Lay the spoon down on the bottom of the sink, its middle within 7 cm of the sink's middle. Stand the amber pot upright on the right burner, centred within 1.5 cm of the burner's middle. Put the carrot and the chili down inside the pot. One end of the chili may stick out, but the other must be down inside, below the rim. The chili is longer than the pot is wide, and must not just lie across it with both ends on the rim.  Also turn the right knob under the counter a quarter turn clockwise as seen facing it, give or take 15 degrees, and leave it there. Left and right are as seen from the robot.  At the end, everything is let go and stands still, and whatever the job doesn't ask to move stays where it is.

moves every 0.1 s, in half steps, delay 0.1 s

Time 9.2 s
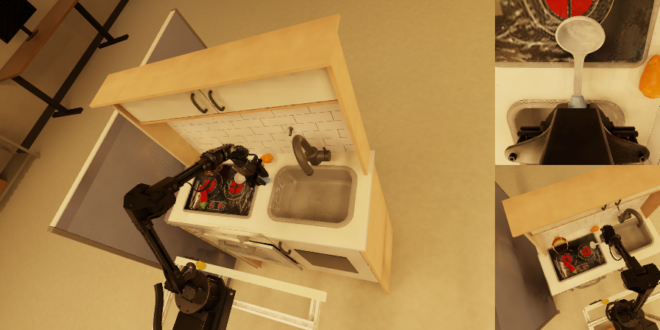C548 R425676362515599494470499405019

R561504470499532498490
R550506476499524498490
R552510469497528500490
R558510464497534500490
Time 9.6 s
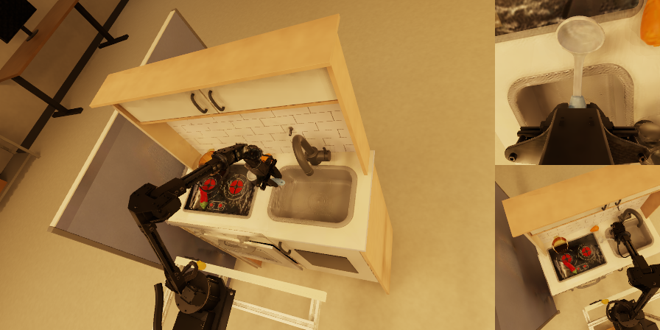C548 R435674358515599493454501411019

R545512470497526500490
R547522466497528502490
R554528465497532502490
R543526471496524501490
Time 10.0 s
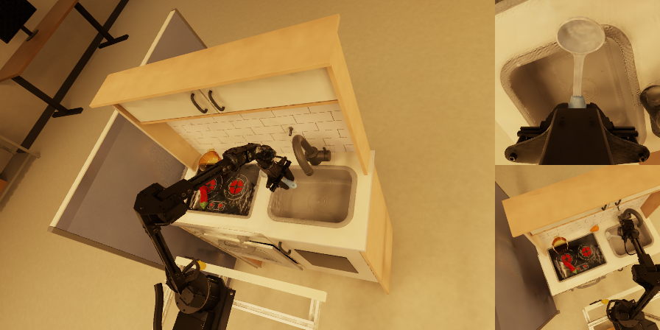C548 R445674353514599492438502421019

R534544476496518501490
R529562482497516500490
R516574485496510501490
R506574485495506504490
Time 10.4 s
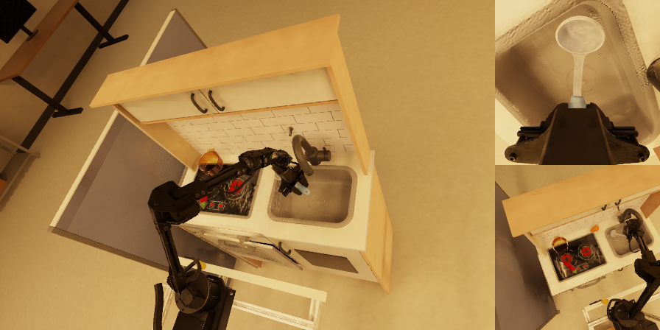C548 R452681350513599490429502430019

R501566492
R499562493
R498550494
R498542494
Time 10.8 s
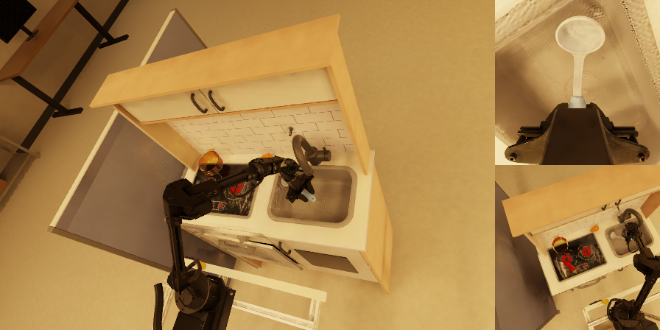C548 R452690349512599489428501431019

R501538494
R501536494
R501534494
R501530494499500498490
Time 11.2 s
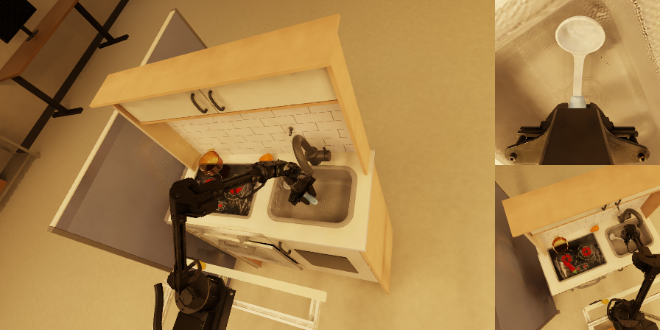C548 R452695349511599489428501431019

R501532494
R500532490
R498528491
R497522492496502501514
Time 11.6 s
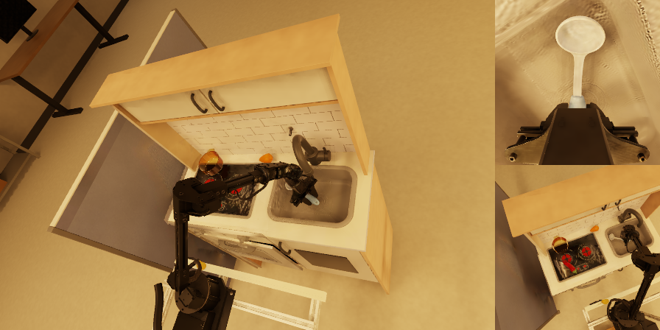C548 R453697350513599490428503431019

R499520493496502501513
R498520491496502501509
R497518492
R499514493
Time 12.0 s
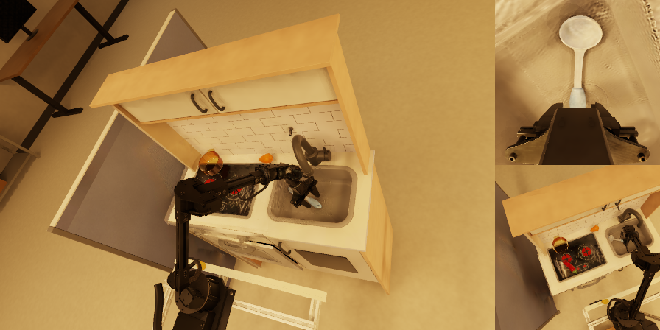C548 R453698349513599490428502431031

R498516494
R498516494
R499512496
R500506497
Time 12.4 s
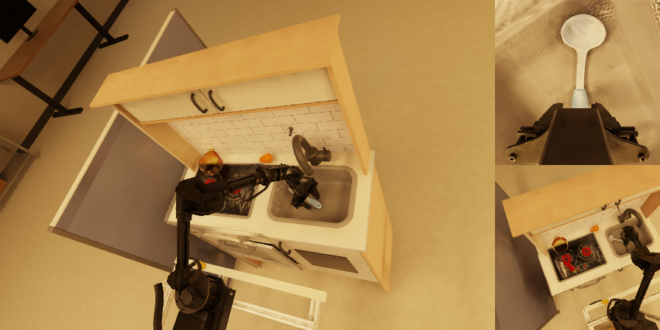C548 R452699349512599488427501431031

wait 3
R499488498
R499474498
R496438498500498503500
R493410498
R493382513504500499495
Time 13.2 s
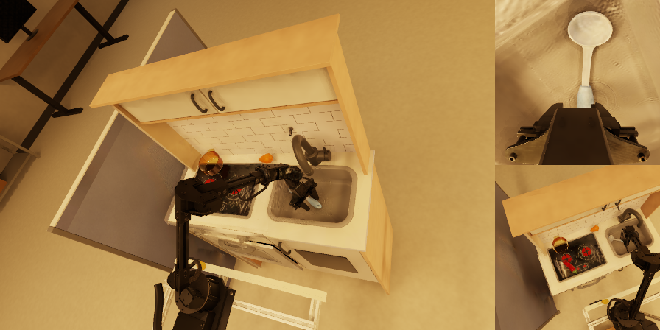C548 R452696347511598485427498431031

R487380525509500498495
R462396540511504501500
R441404551515510503500
R428438557514510505500
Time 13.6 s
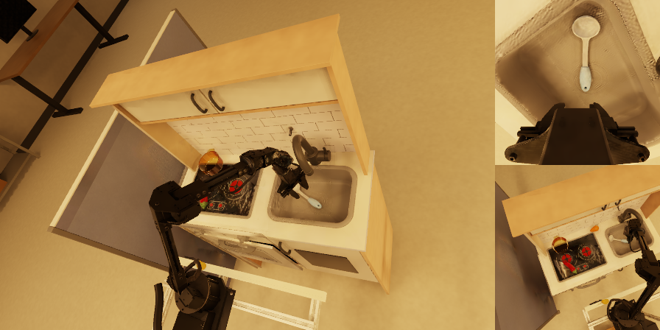C548 R449677349508599487423497436027

R426464555512508506500
R430480547511508507500
R431484549512508506500
R431484552514510505500
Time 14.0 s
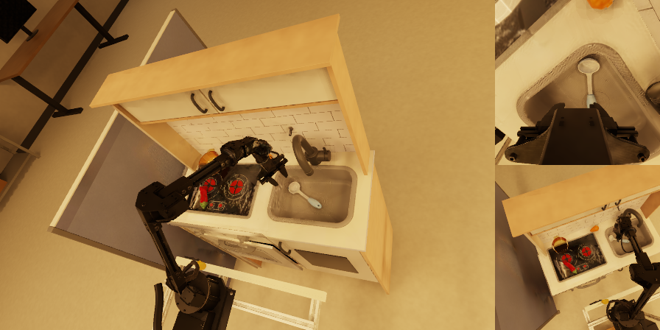C548 R437672359504600493418499443027

R431486552512508506500
R431488552513508507500
R431488552513508507500
R430490550512508506500
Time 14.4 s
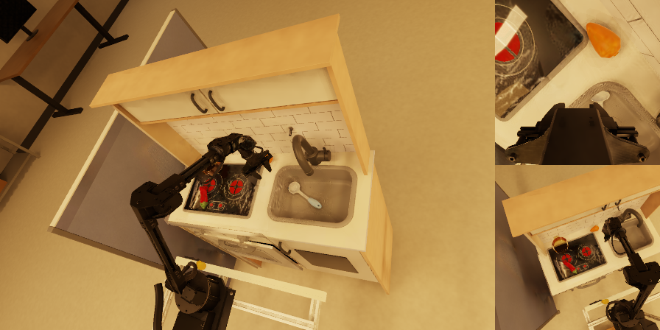C548 R424672367499600499413498451027

R430494550511510507500
R427494550512508509500
R430494547511508507500
R429498546509508508500
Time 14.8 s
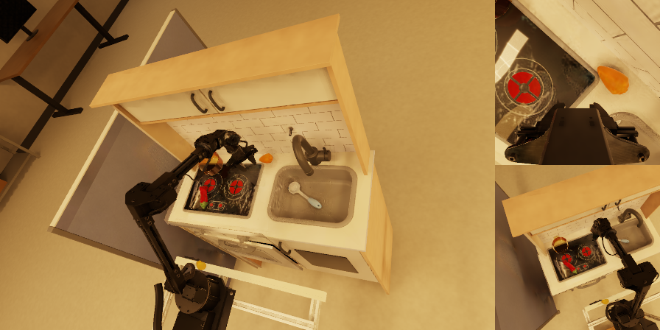C548 R413670377496600507409499459027

R426500548509508508500
R428500544509508508500
R427500542509508508500
R425500544507510509500
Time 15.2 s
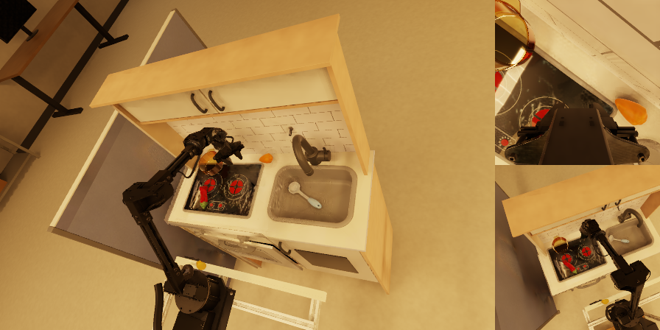C548 R401670385493599514406498467027

R430502540507508509500
R436502535508504507500
R447502526505504506500
R456500522503504508500
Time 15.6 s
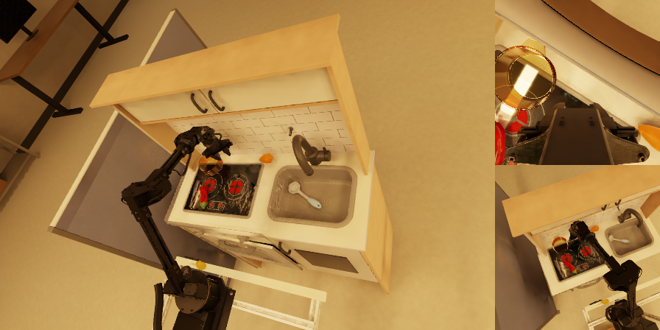C548 R390670393490597520404496474027

R461500518502504506500
R468502515
R470502511502500503500
R478500507
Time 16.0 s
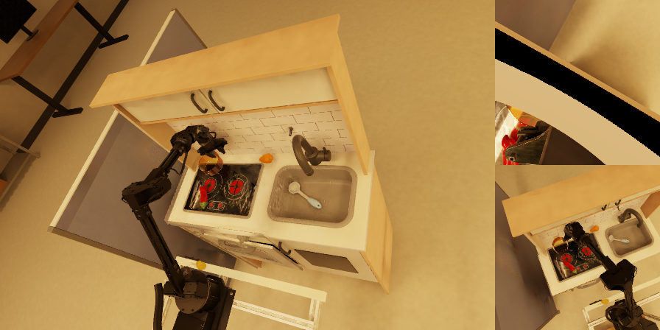C548 R386670396489597522403494477027

R479500506
R478500507501502504500
R475500507
R473500508502500503500
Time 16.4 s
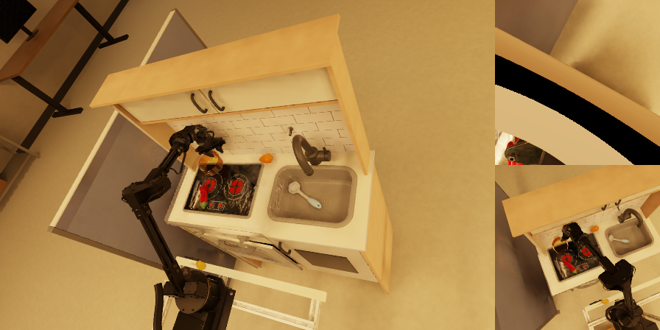C548 R384670398488596524403494479027

R478500504
R483502501
R486500501
R487500500
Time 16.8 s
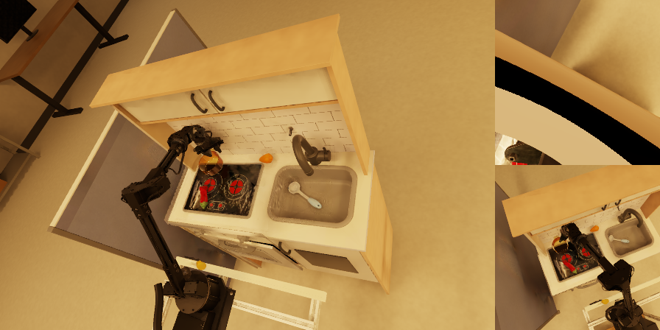C548 R382670399488596525403494479027

R489500499
R489500499
R490500500
R493500501
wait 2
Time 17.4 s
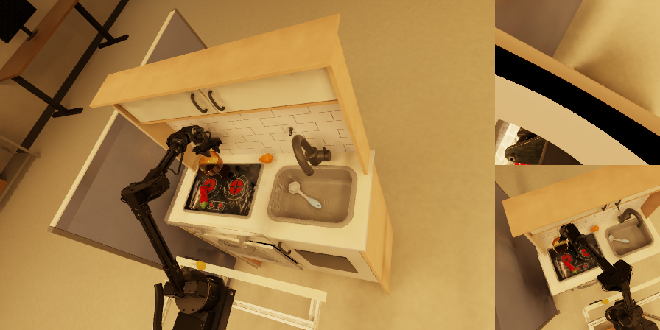C548 R381670399487596525403493478026

hold
R500508497
R499514493498500501500
R500528490496498501500
R500544487
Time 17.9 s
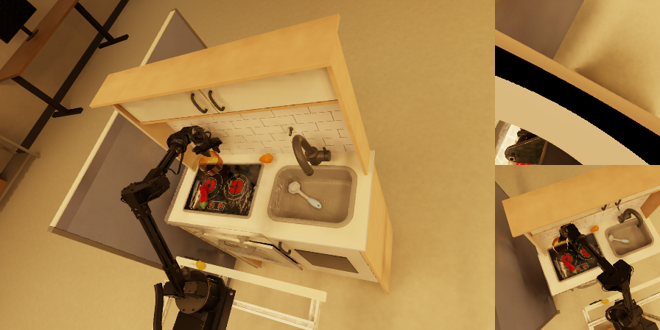C548 R380670399487596526403492479026

R500552490
R501548492
R502534496
R502524496
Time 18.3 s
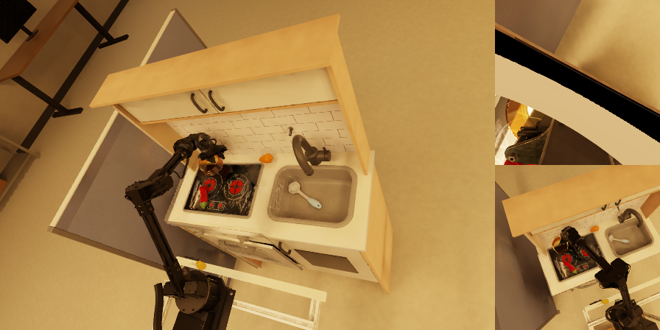C548 R380679398487596524402492480026

R502514496499498498474
R502506496499498498474
R502504496499496498487
R503504498499498498495
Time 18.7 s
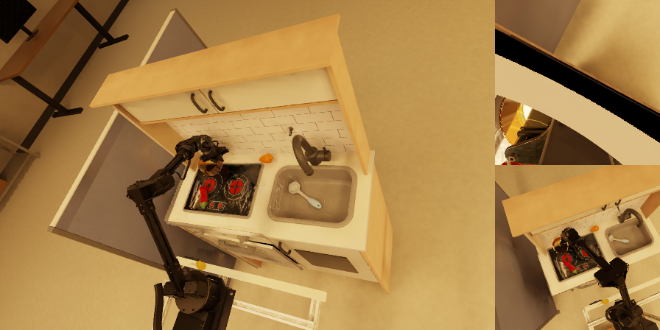C548 R380681398487596524402492480006

R503502498499498498495
R503502498499498498495
R502494499
R500486497
R501468502
R502450506504500499495
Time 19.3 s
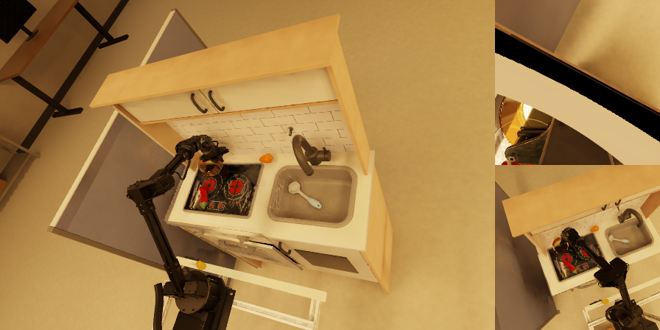C548 R380681397486596523402491480006

R503454508506500498495
R505454509506500498495
R506460511507500499495
R503472508506500498495
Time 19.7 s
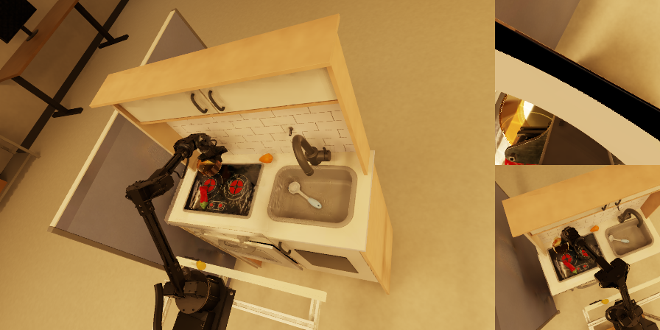C548 R380679397486597521403490479006

R505476506
R502476506
R502478506
R502478506
R501482504
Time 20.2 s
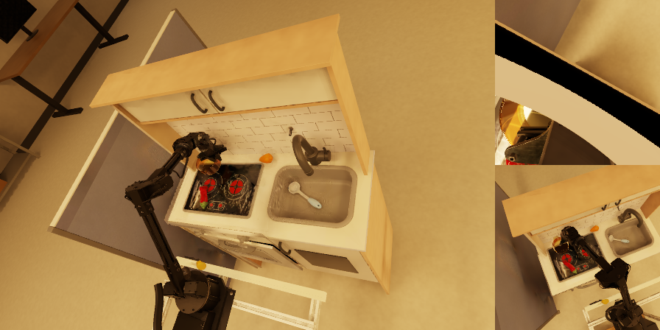C548 R380677397486597522403491478006

R501488502
R503494500
hold
hold
